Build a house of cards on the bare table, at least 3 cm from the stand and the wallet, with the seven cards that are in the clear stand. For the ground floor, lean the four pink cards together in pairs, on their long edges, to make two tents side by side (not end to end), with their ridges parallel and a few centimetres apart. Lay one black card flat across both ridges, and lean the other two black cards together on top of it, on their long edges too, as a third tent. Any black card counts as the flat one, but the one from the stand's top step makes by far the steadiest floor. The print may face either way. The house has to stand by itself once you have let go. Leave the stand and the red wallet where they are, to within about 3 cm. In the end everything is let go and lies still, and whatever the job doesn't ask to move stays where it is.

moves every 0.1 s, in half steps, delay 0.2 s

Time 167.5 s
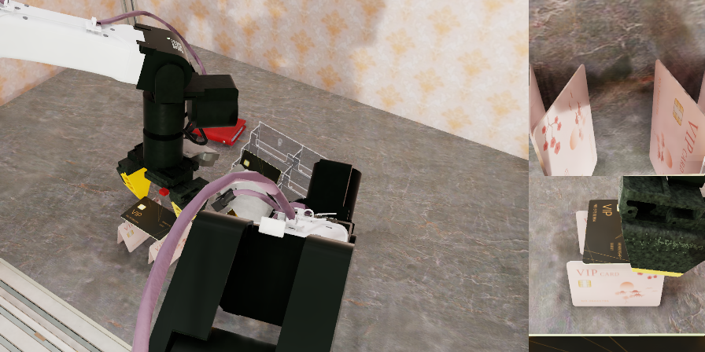C542 R487635369428544554560499580085 L462648394489598487580501440085

hold
hold
hold
L498498500500500502508
L498498500500500502508
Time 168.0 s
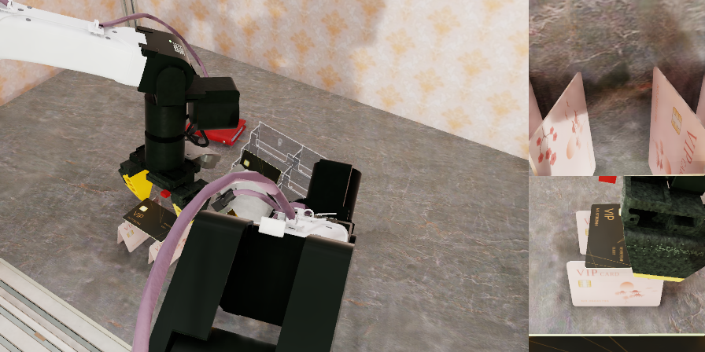C542 R487635369428544554560499580085 L463649394489598487580501440085

L498498500500500502506
hold
L500496500
L500496500
L504472500503500492500
L508448503505500484500
L504428502506500478500
L502410500508500475500
L509388513517500463500
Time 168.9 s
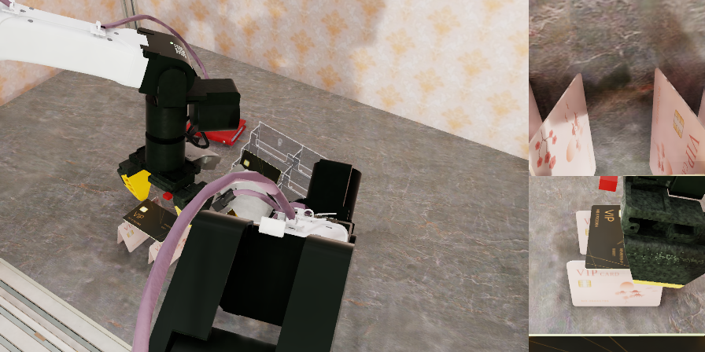C542 R487635369428544554560499580085 L463649394489598487580501440092

L514378525525498458500
R501476486504496498500 L561376547549500444500
R502450474508492499500 L607376567570502431500
R519442465510492497500 L629404572580504428500
R537434467516494497500 L635422569582506426500
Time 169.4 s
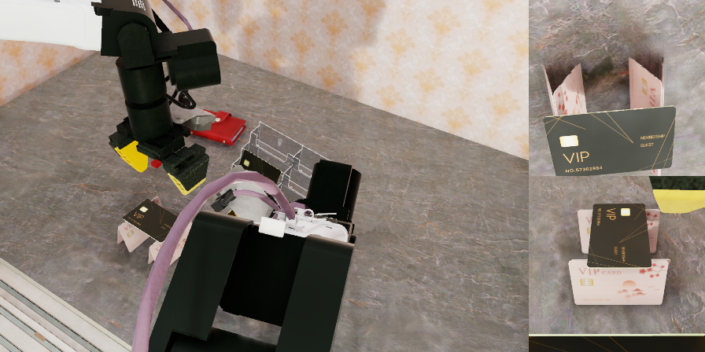C542 R486635368428545553560501580085 L466633397508600498579492439092

R544464475508498501500 L621434564578504428500
R536496479498500504500 L609436563574500430500
R515500487498496506500 L606460560567500435500
R502494494500494506500 L606480558561500441500
R498480500506494502500 L586488551548500450500
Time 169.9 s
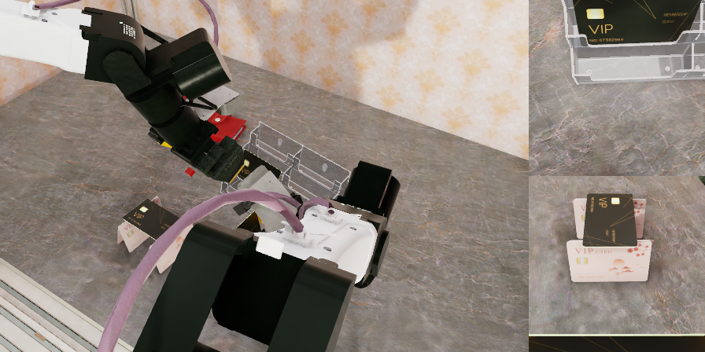C542 R495632364431546555562499579085 L483633406536587533572496431092

R498474504510496503500 L573496546537498459500
R500474504510496503500 L559500539524496472500
R500474504510496503500 L549498534516494481500
R500478504508496503500 L538498527511492485500
R500484502 L532494529509492487500
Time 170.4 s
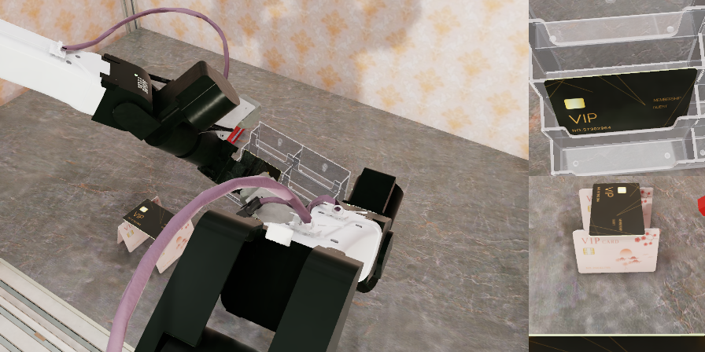C542 R495632363430547554561501579085 L493640411548574547570499428092

R498492500 L534480531509492485500
L536472531511492483500
L534464525512492481500
L530462520512494481500
L529460520512494481500
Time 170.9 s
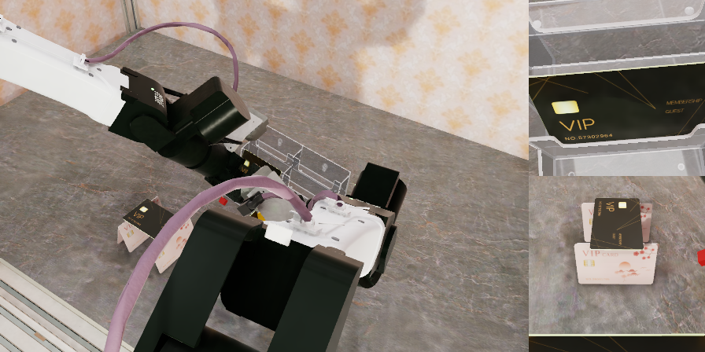C542 R495630363428544554559499580085 L494647413545576547570502429092

L529460518512494481500
L529460518512494481500
L529460518512494481500
L527462516510496481500
L521470512507496485500
L513480507503498490500
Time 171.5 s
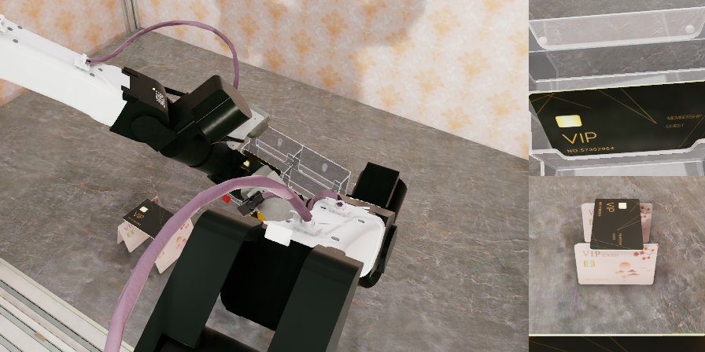C542 R495630364428544554559499580085 L495645414547573549572501430092

L508488503502498494500
L504492500
hold
hold
hold
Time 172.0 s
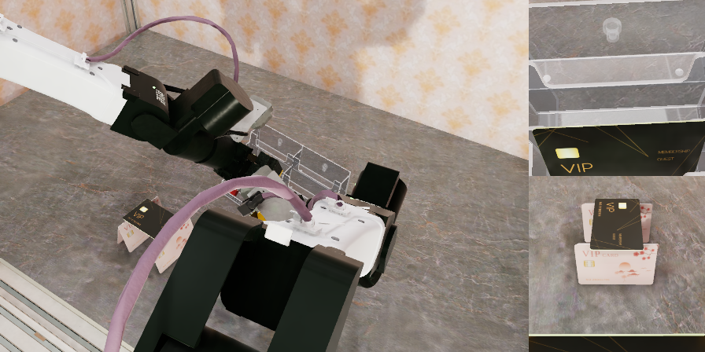C542 R495630364428544554559499580085 L498642416550569552573500431092

L508504503
L517508509498500498500
L515508509
L511522511
L505530510498498506500
L505530508498498506500
L506530506498500506500
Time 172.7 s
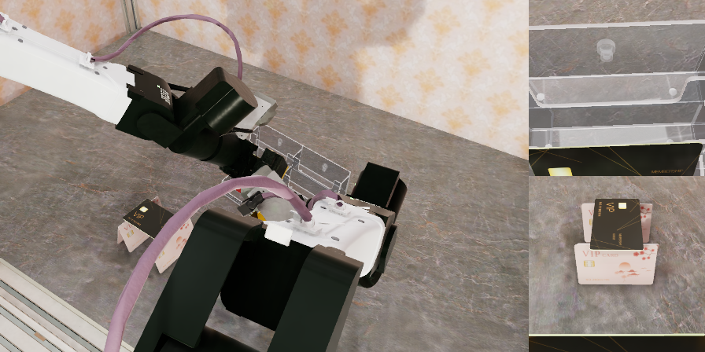C542 R495630364428544554559499580085 L500642417551568553573499432092

L499530508498498506500
L499526508498498506500
L497526508498498506500
L494526506498498506500
L494522506498500506500
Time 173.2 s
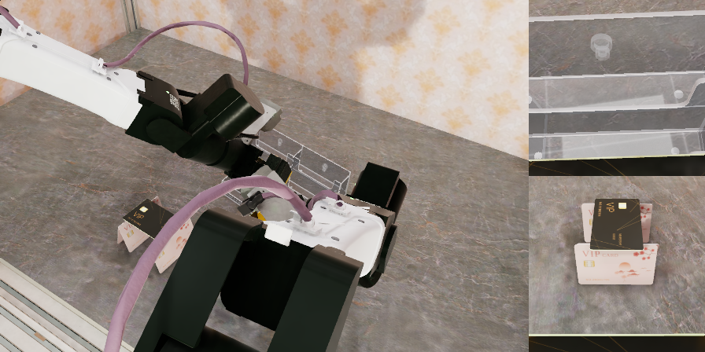C542 R495630364428544554559499580085 L501645418549569553573500432092

L494520504
L494520504
L494520504
L494520502
L494520502
L494518502
L496514500
L496508498
